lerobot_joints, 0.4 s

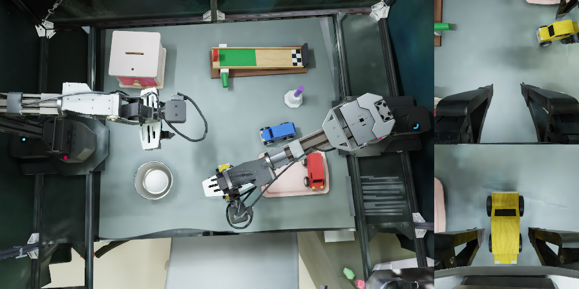R joints 19 29 -10 1 69 -81, -157 -12 55, 0 1 -100, -18 98 1, 58. L joints -2 -21 30 1 55 -4, -4 139 194, -1 -43 -90, -100 0 1, 37. Camera -213 25 1029, 18 -1 -98, -6 -100 0
{"right_j1.pos": 18.7, "right_j2.pos": 29.1, "right_j3.pos": -9.8, "right_j4.pos": 0.6, "right_j5.pos": 69.1, "right_j6.pos": -80.7, "right_grip.pos": 99, "left_j1.pos": -2.3, "left_j2.pos": -20.8, "left_j3.pos": 30.5, "left_j4.pos": 1.4, "left_j5.pos": 54.7, "left_j6.pos": -3.6, "left_grip.pos": 62}

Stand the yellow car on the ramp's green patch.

{"right_j1.pos": 18.7, "right_j2.pos": 29.3, "right_j3.pos": -9.7, "right_j4.pos": 0.6, "right_j5.pos": 69.2, "right_j6.pos": -80.6, "right_grip.pos": 93, "left_j1.pos": -2.3, "left_j2.pos": -20.8, "left_j3.pos": 30.5, "left_j4.pos": 1.4, "left_j5.pos": 54.7, "left_j6.pos": -3.6, "left_grip.pos": 64}
